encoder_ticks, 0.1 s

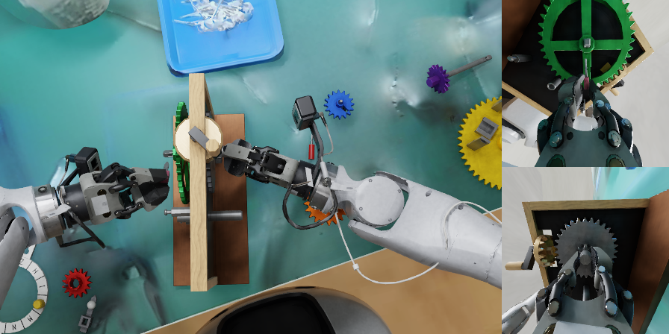R joints -67 -56 30 -78 32 -30 9, 410 -13 125, 62 78 -1, 0 -1 -100, 20. L joints 48 -46 -28 -71 -65 17 -59, 390 101 171, 3 -96 -27, 68 -18 71, 7. Camera 233 5 946, 17 -5 -98, -30 -96 0
1280,1410,2390,1162,2416,1711,2145,20,2594,1524,1724,1238,1306,2236,1374,7

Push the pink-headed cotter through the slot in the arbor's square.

1280,1410,2390,1162,2416,1711,2145,16,2589,1508,1727,1252,1311,2233,1373,0
